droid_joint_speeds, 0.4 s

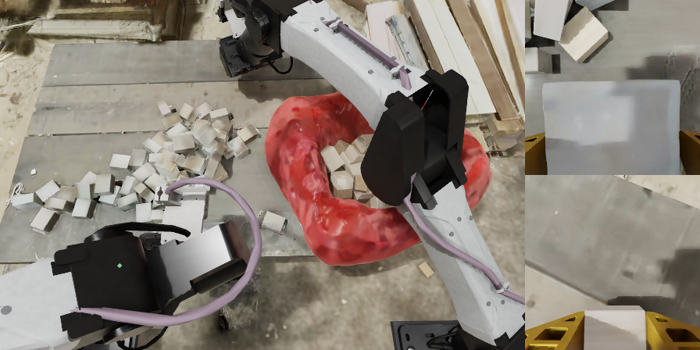R joints 34 154 147 -51 2 7, 532 41 61, 47 28 -84, 46 -89 -4, 34. L joints -67 78 40 -40 -22 -63, 156 109 52, 43 -4 -90, -2 -100 3, 79. Camera 57 9 554, 40 -1 -91, -2 -100 1

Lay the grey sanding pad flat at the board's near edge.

[0.00, -0.03, -0.20, 0.15, 0.00, -0.01, 0.68, 0.00, 0.07, -0.09, 0.16, 0.00, -0.01, 0.20]
